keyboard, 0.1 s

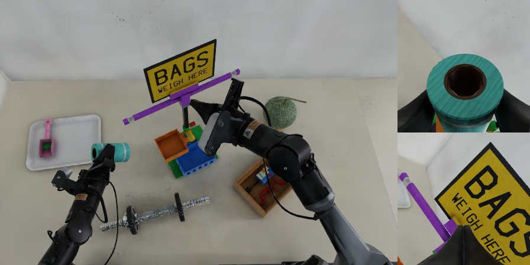R -3 562 333, -74 26 62, 34 -66 68, 0. L -250 769 301, 12 27 95, 55 -82 16, 54. Camera 1046, 0 90 43, 100 0 0

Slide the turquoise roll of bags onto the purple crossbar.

L> r2 l1 x41
